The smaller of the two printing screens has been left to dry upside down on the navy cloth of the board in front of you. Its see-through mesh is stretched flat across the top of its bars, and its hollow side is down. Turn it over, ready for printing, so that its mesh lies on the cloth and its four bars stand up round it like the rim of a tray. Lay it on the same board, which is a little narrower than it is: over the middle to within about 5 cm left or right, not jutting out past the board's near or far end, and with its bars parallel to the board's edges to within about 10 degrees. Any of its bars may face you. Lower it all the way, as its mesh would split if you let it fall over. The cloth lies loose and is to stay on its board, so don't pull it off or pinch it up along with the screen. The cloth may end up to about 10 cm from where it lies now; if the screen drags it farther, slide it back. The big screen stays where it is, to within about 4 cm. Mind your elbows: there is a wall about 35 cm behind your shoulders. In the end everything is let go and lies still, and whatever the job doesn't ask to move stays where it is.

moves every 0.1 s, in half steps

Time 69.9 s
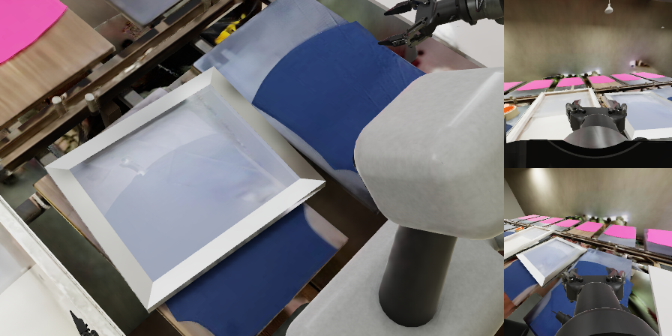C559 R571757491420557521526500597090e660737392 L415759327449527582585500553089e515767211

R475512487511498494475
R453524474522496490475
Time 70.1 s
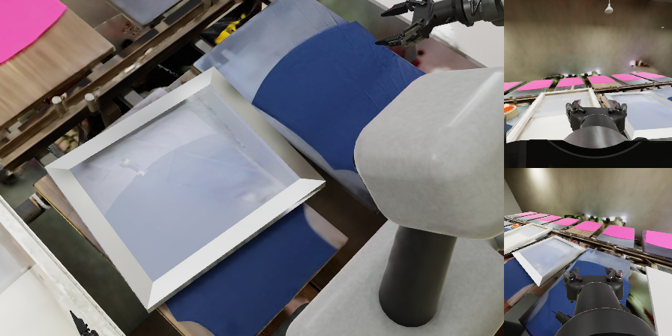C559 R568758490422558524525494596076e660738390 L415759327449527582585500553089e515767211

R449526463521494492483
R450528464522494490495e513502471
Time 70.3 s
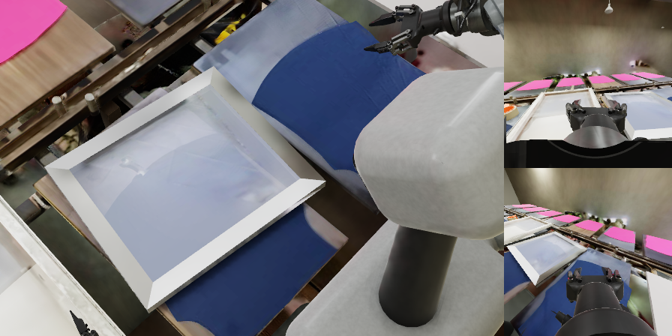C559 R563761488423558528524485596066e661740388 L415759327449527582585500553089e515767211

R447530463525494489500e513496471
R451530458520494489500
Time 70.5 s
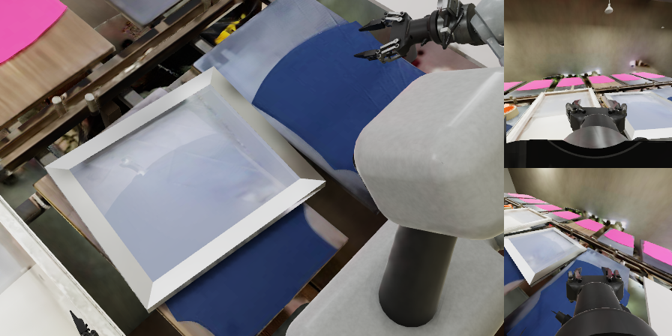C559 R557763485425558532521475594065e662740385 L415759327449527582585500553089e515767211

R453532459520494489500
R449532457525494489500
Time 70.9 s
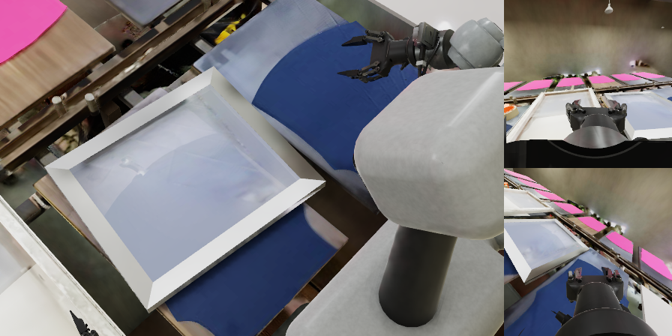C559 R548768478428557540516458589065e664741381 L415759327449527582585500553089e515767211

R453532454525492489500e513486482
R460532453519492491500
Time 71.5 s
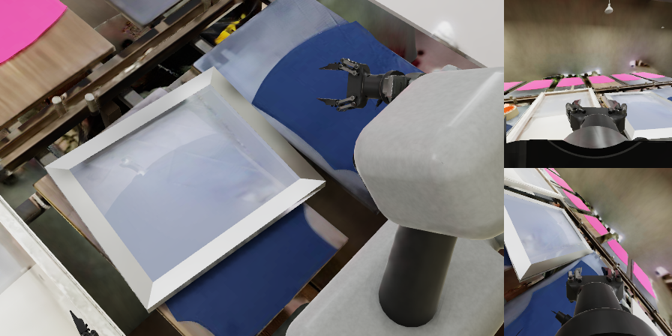C559 R537775467430551550506435575065e666738377 L415759327449527582585500553089e515767211

R469534447528488495500
R478532452515492496500
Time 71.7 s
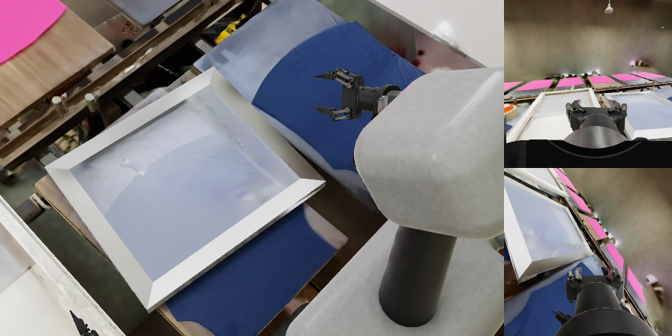C559 R534778462429547552502428569065e667738375 L415759327449527582585500553089e515767211

R481532450517490497500
R480530447531486494500
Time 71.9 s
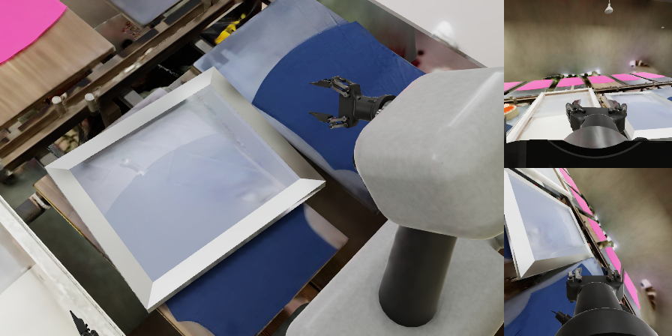C559 R532780459427543554499421561065e667737373 L415759327449527582585500553089e515767211

R486546424527484493500
R492542422527482495500
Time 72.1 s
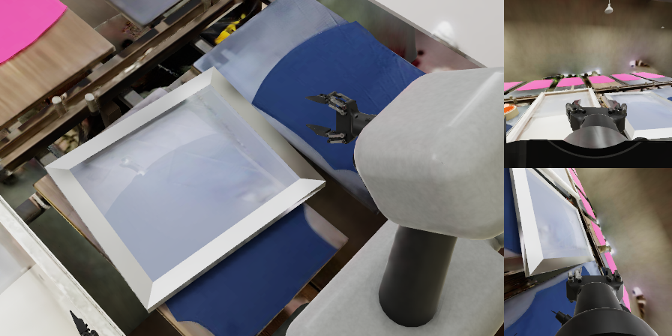C559 R530783452425538554494414551065e668734371 L415759327449527582585500553089e515767211

R502538419525480494500
R508534420525482494500
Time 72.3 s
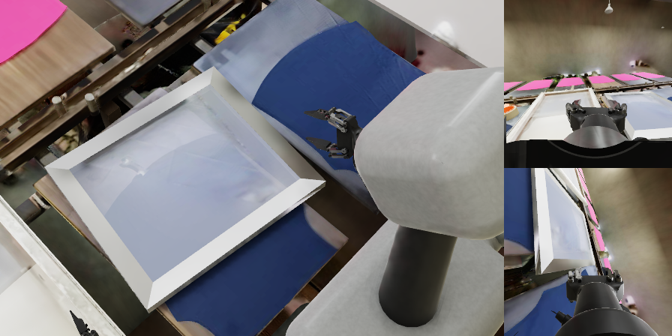C559 R530785444422533553489409540065e670732369 L415759327449527582585500553089e515767211

R510524445515488496500
R512522444511488494500
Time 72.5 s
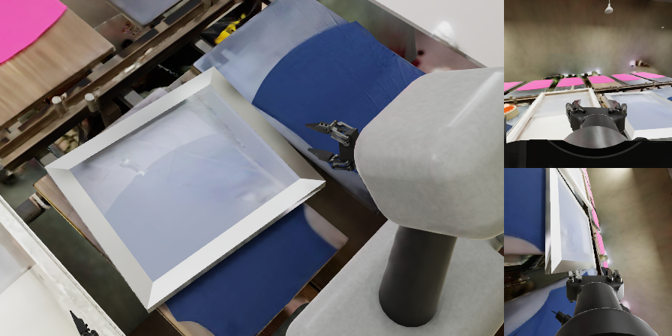C559 R531787439420531551485407534065e671729367 L415759327449527582585500553089e515767211

R517514439518486495500
R517518433514486493500
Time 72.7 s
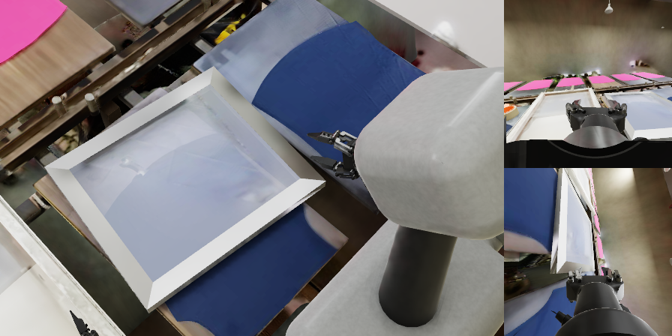C559 R532788433418529549482405526065e672726365 L415759327449527582585500553089e515767211

R513514462506494496500
R510508469505494498500
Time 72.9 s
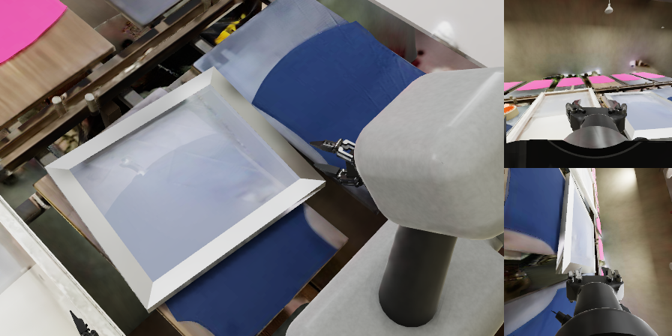C559 R533789429417529548481405523065e672724363 L415759327449527582585500553089e515767211

R510506467508492497500
R513510466507494494500
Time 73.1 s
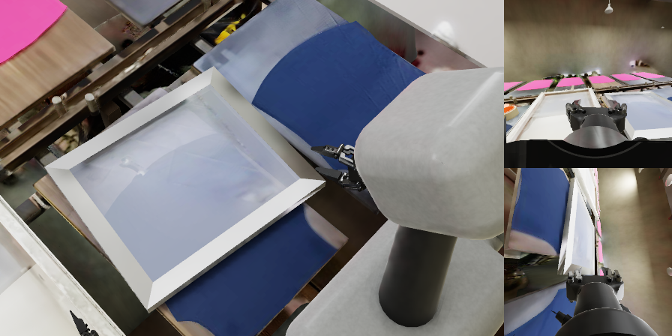C559 R534789426416528546479404519065e673722362 L415759327449527582585500553089e515767211

R511508472504496495500
R506504476503496497500
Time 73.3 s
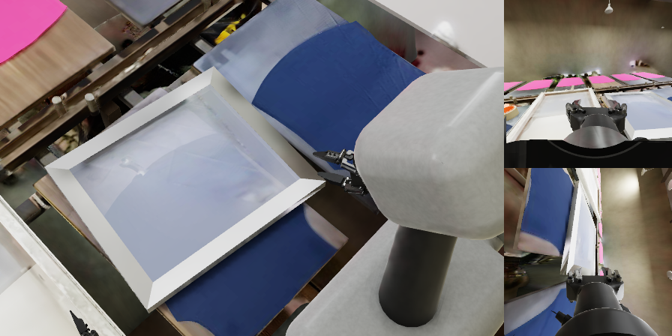C559 R535790424416528545477404517065e673721361 L415759327449527582585500553089e515767211

R506504481
R506502483503496499500
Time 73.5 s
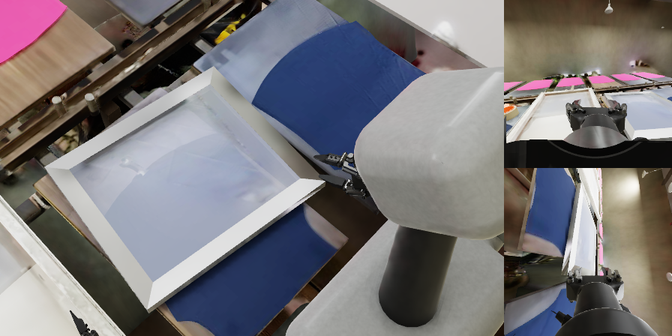C559 R536790422415528545476404516065e673720361 L415759327449527582585500553089e515767211

R506502483503496499500
R505504485503496497500
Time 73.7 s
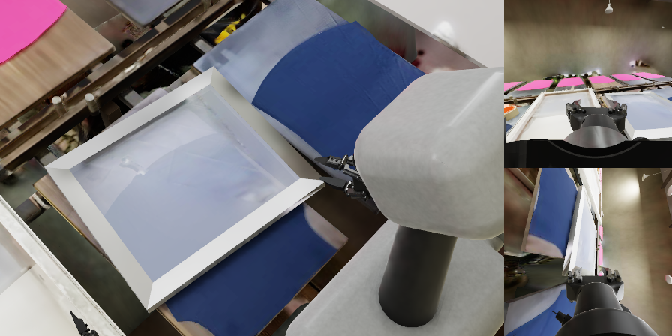C559 R536790421415528544476404514065e673719360 L415759327449527582585500553089e515767211

R506504487
R504502491
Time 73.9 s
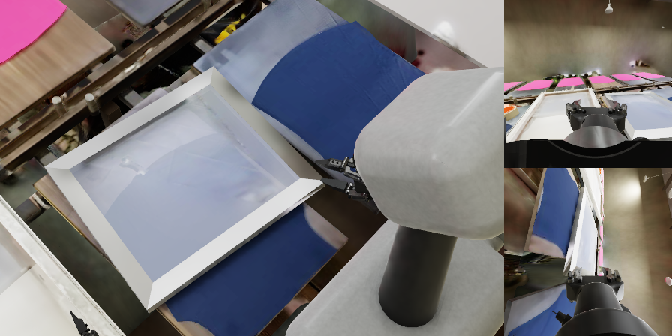C559 R536790420415528543475404513065e673718360 L415759327449527582585500553089e515767211

R501500494
R499500497
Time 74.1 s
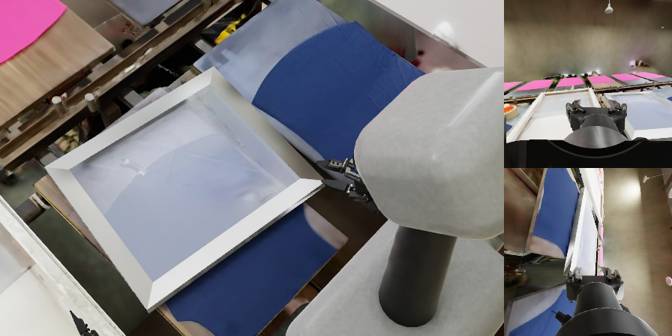C559 R536790419414528543475404513065e673718360 L415759327449527582585500553089e515767211

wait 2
R503530497502502501500
R507560494502506501500
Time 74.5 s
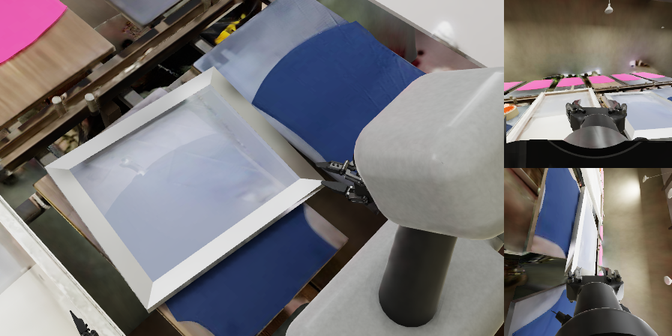C559 R537794419415527545476404513065e673721360 L415759327449527582585500553089e515767211

R508570493498506499500
R505566494498508499500
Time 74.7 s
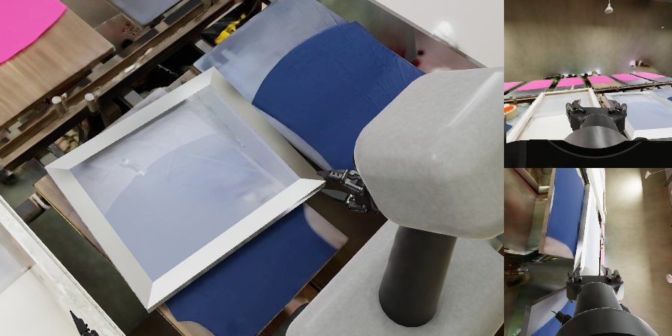C559 R538801418416528547475404514065e672726360 L415759327449527582585500553089e515767211

R505570498500512500500
R503552497499510502500
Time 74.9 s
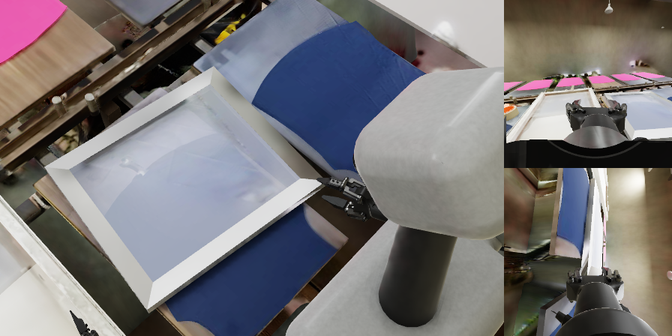C559 R538807418418528550476404515065e671731359 L415759327449527582585500553089e515767211

R493542506
R487546514
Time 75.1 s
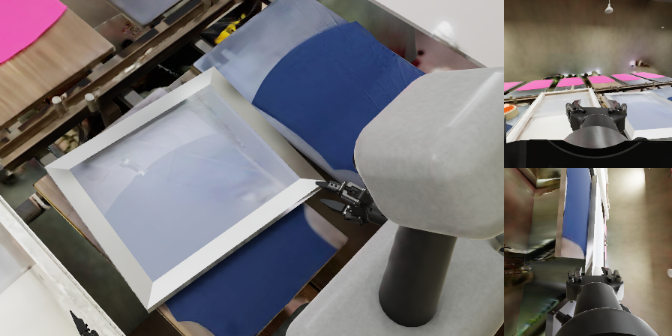C559 R538811419419528551477404515065e670735359 L415759327449527582585500553089e515767211

R475534526503500503500
R465514534506500507500
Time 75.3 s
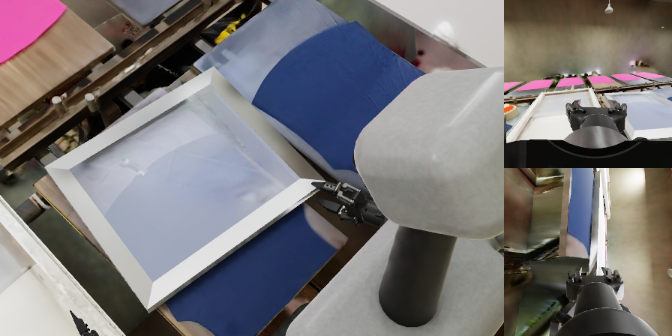C559 R535814421418526551478403514065e668741360 L415759327449527582585500553089e515767211

R461500537507500510500e475562487
R463498534506500511500e472562479
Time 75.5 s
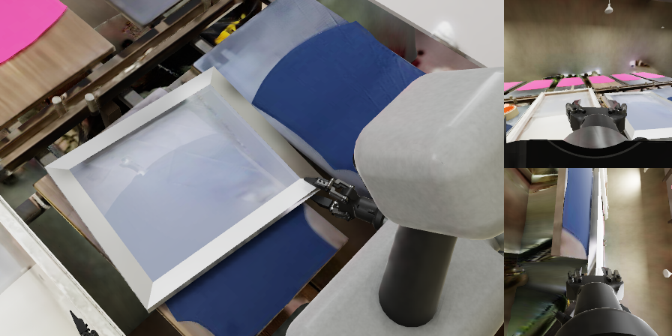C559 R531814424417522551481402512065e666746359 L415759327449527582585500553089e515767211

R467496538505502509500
R466496535504502506500
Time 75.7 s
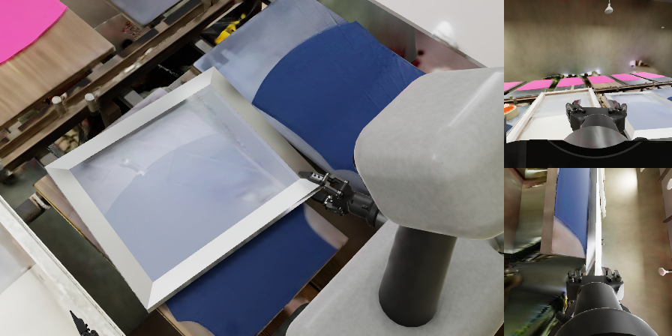C559 R528814428417519552484402510065e663751359 L415759327449527582585500553089e515767211

R480498520503500503460
R493500506501500503460e492514488
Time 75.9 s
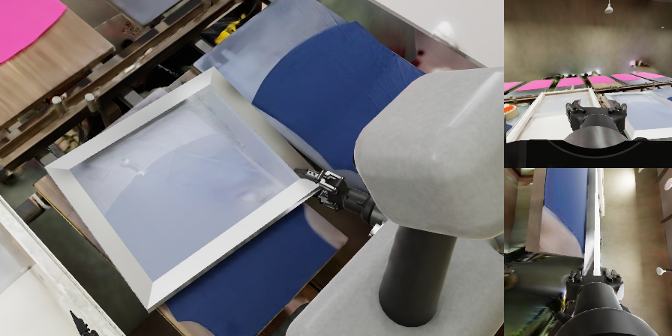C559 R526814430417518552485402509045e662753359 L415759327449527582585500553089e515767211

R500504500500500500460e496508485
R499500502500500500464
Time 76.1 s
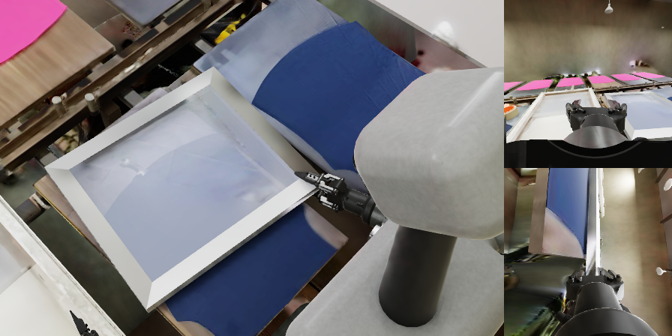C559 R526814429417518552485402509037e662754358 L415759327449527582585500553089e515767211

R501500503500500500464
R501500503500500500464
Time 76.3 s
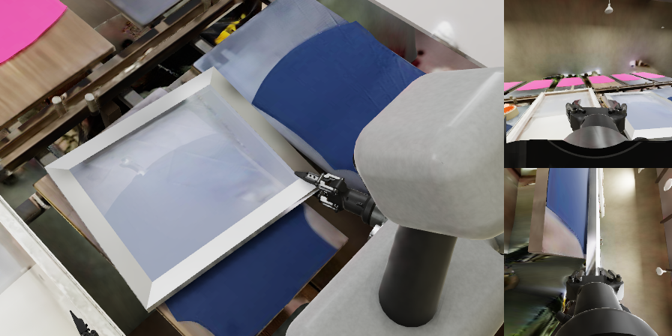C559 R526814429417517552485402509037e662754358 L415759327449527582585500553089e515767211

R499464506498500495490
R499426508495500491490
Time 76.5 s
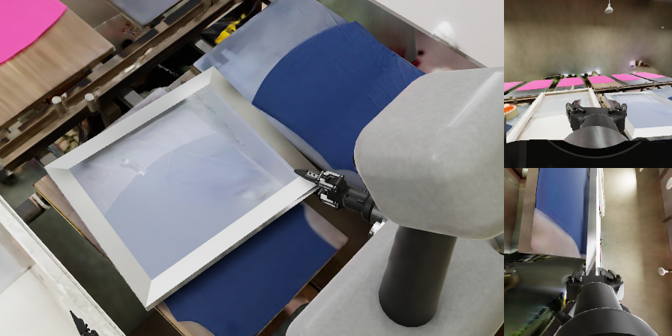C559 R526810430417521552483402512037e663751358 L415759327449527582585500553089e515767211

R507398514497498492490
R512386517
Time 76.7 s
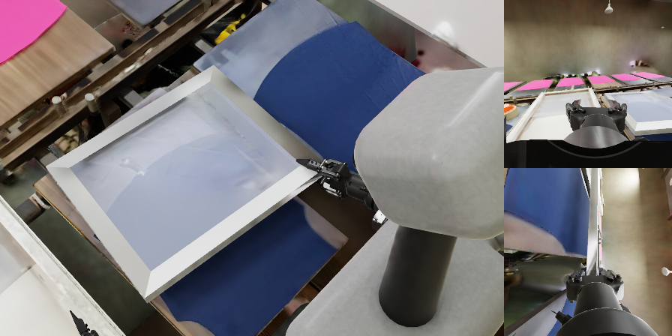C559 R527800432418523552481403513032e667744359 L415759327449527582585500553089e515767211

R536408508500490500467
R560436494497486501470
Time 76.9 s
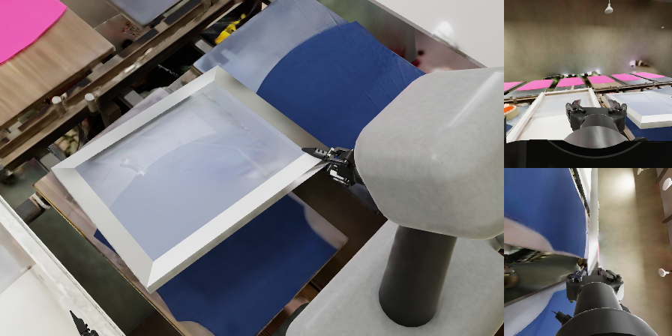C559 R531791432415522548482403513027e670735359 L415759327449527582585500553089e515767211

R546462472495478498493
R514464449491468500493
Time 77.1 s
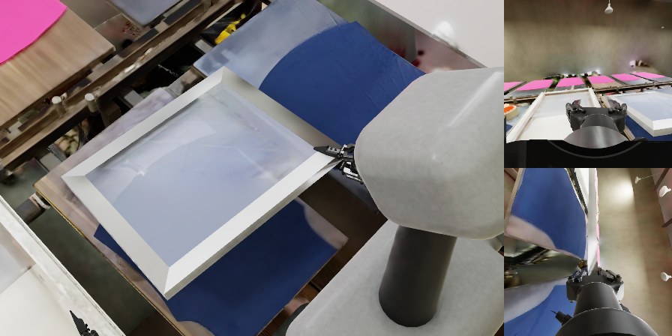C559 R535788429411524540481403515027e672727358 L415759327449527582585500553089e515767211

R492460435489464504493
R489458438489466504490
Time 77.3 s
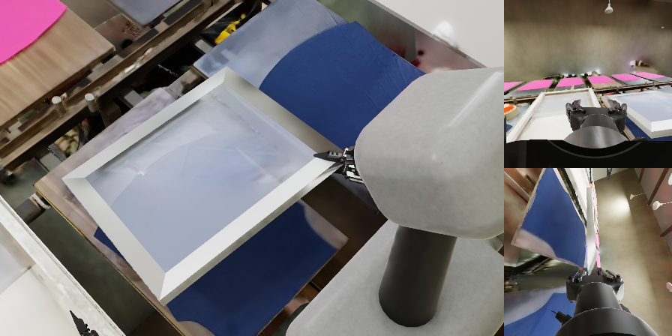C559 R534784422407524527480403517026e673721359 L415759327449527582585500553089e515767211

R485454441487464505490
R483452442485464504504
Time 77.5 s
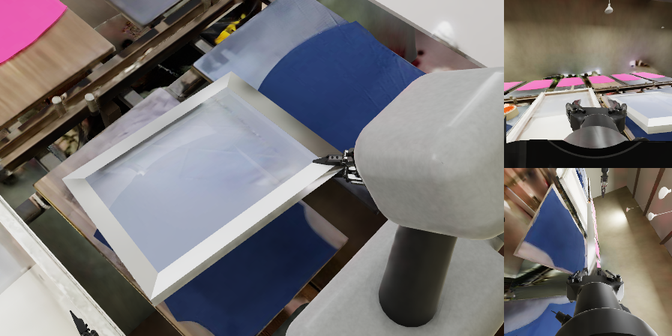C559 R533780416404523514479404520026e673718362 L415759327449527582585500553089e515767211

R481450450485466504500
R479442453483466503500
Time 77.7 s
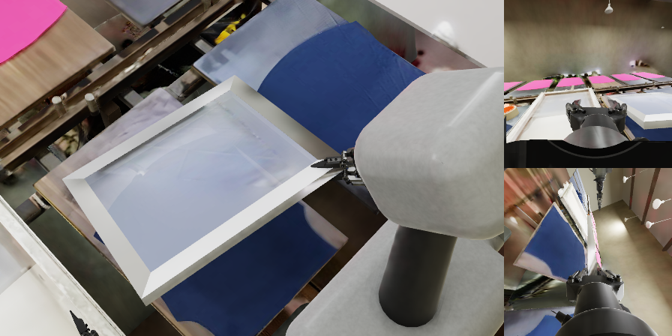C559 R531775411403523500478406524026e673714366 L415759327449527582585500553089e515767211

R484422467481478498500e494438541
R489406475478488495500e497422516
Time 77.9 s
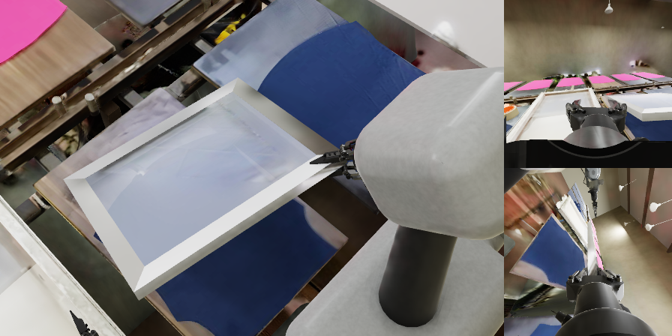C559 R530768409403525493474408531026e673708369 L415759327449527582585500553089e515767211

R506394481476494489490
R521386497475500487490
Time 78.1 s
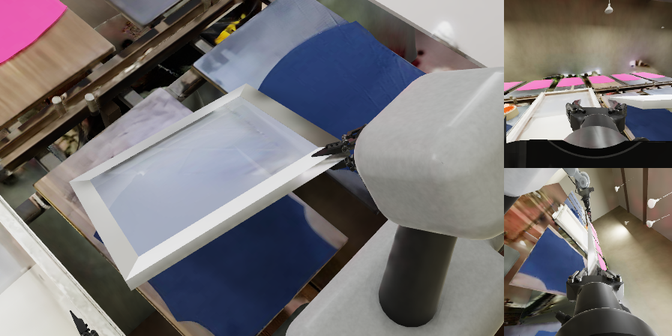C559 R532758408405529489470414541026e672699367 L415759327449527582585500553089e515767211

R526386514476506485490
R524386520476508485490
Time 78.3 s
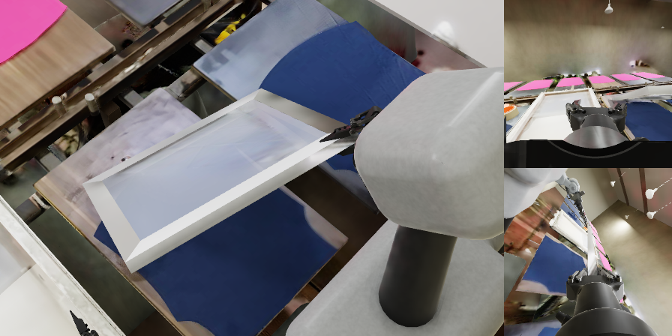C559 R535747409406533489466421550026e671689363 L415759327449527582585500553089e515767211

R515388520476510485490e488438459
R507392523474512484490e493468466
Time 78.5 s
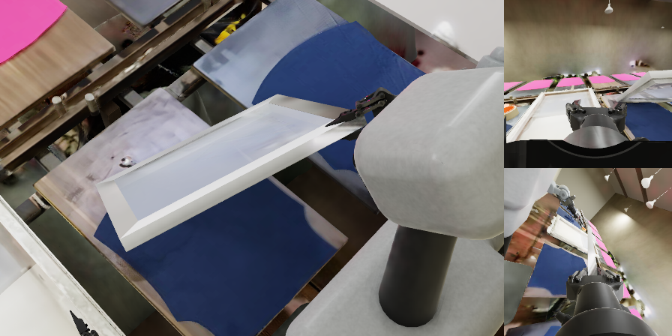C559 R536737411408538488463430561026e669682359 L415759327449527582585500553089e515767211

R501394527478514486490
R493400530478516486490
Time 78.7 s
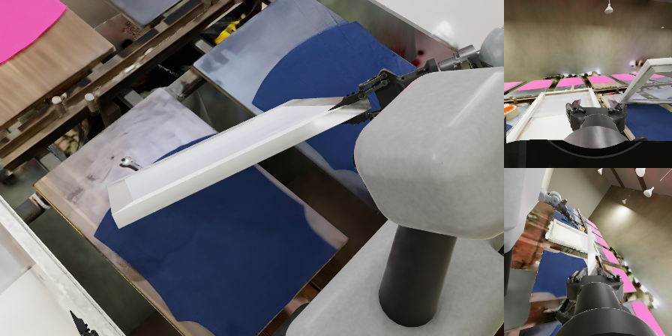C559 R536728413410543489462439570026e668679358 L415759327449527582585500553089e515767211

R493436521490510493490e494484504
R495472511e503504503
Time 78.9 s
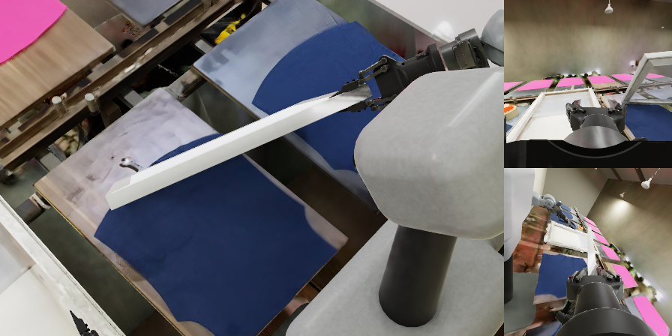C559 R536724414411545490462442573026e668677358 L415759327449527582585500553089e515767211

R498486505
R498488505
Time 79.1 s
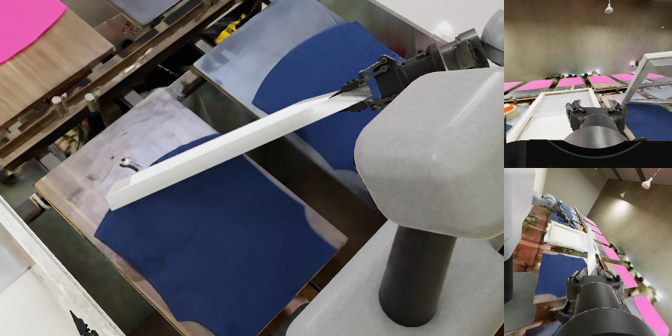C559 R536723414411545490462442572026e668677358 L415759327449527582585500553089e515767211

R498488505
R497488507
R497488507
R498488505
R498488505
R498488505
R498488505
R498488505
R498488505
R498488505
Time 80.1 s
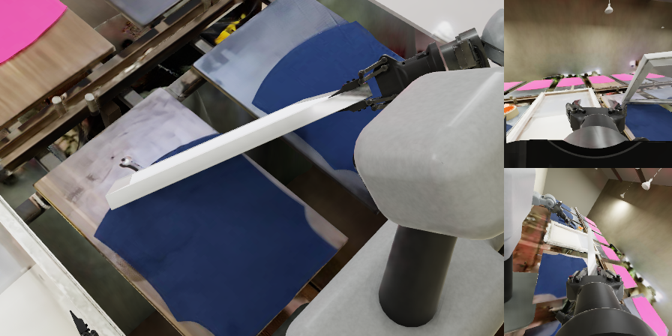C559 R536723414411545490462442572026e668677358 L415759327449527582585500553089e515767211

R498490505
R498494504
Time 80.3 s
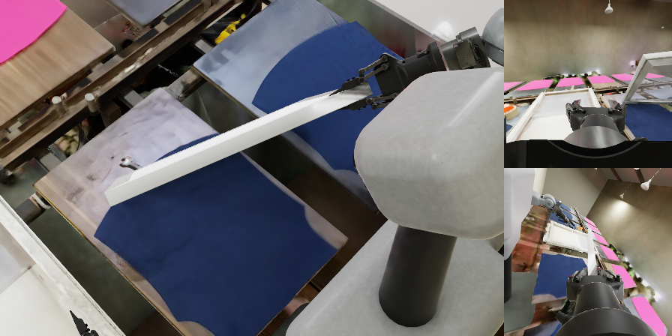C559 R536723415411545490463441572026e668678358 L415759327449527582585500553089e515767211

R497496501
R497496501
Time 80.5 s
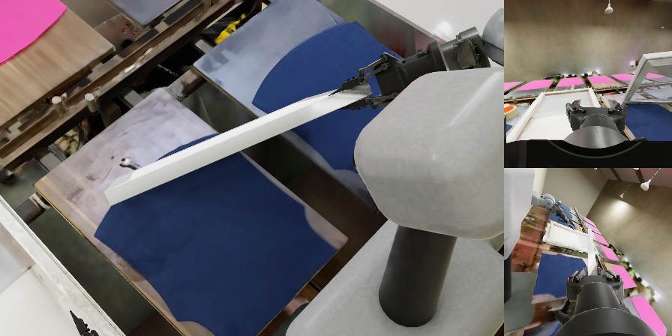C559 R536722415411545490463441572026e668678358 L415759327449527582585500553089e515767211

R497496501
R497496501
R498496499
R480478495488510497490
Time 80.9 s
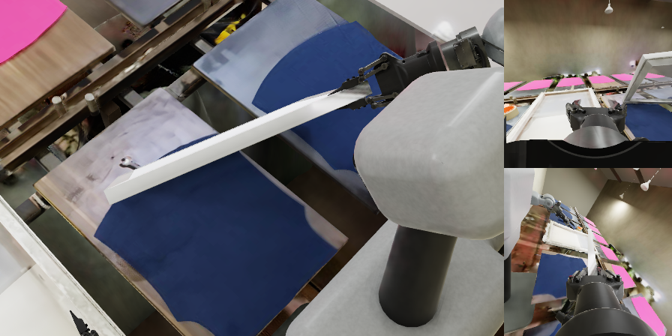C559 R535721415411545491464443574026e668677358 L415759327449527582585500553089e515767211

R463462490476522491490
R457460487475524488490
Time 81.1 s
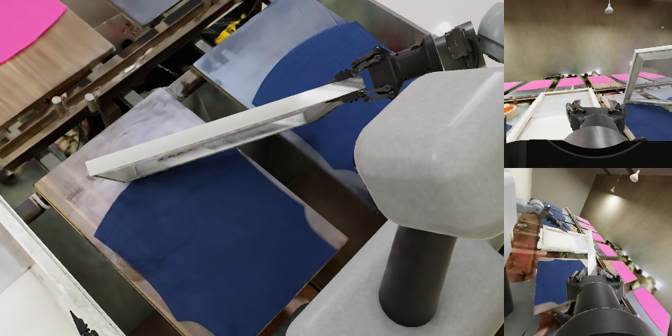C559 R531716415411546495471452583026e666674358 L415759327449527582585500553089e515767211

R460468486475522488490
R463474494474522490490
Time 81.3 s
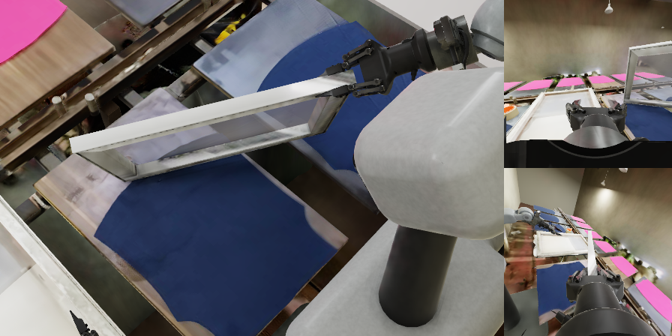C559 R526712415412548499478461589026e664670358 L415759327449527582585500553089e515767211

R465478499472520489490
R471486511470520489490e480468535
